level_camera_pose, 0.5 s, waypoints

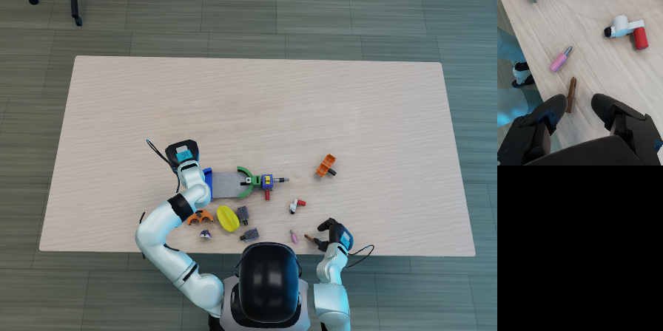R 247 1145 117, -52 85 12, 44 14 89, 28, tips -11 64 126, -11 99 124, -47 42 56. L -154 950 301, 2 100 0, -15 0 99, 0, tips 8 78 122, 8 84 125, 46 40 54. Camera 1200, 1 95 30, 100 -1 0
R562786279448585512544514589028t500500500i500500500m500500500 L462738325502600500485500599000t500500500i500500500m500500500

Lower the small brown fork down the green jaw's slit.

R564791273448585512550519585034 L459735325499600501484498599000
